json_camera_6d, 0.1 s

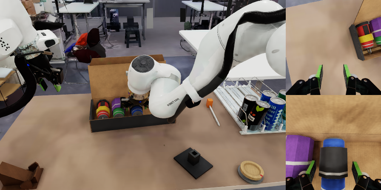R -31 60 927, -10 45 89, 98 -9 15, 80. L -337 -27 744, 4 63 78, 99 5 -9, 45. Camera 564, 0 -86 -52
{"right": {"position": [-0.031, 0.060, 0.927], "rotation": [-0.146, -0.888, 0.436, 0.984, -0.087, 0.154], "gripper": 0.080}, "left": {"position": [-0.337, -0.027, 0.744], "rotation": [0.100, -0.774, 0.625, 0.994, 0.053, -0.093], "gripper": 0.045}}

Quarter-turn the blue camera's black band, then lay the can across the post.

{"right": {"position": [-0.032, 0.055, 0.929], "rotation": [-0.106, -0.851, 0.514, 0.977, 0.007, 0.213], "gripper": 0.080}, "left": {"position": [-0.337, -0.027, 0.744], "rotation": [0.100, -0.774, 0.625, 0.994, 0.053, -0.093], "gripper": 0.045}}
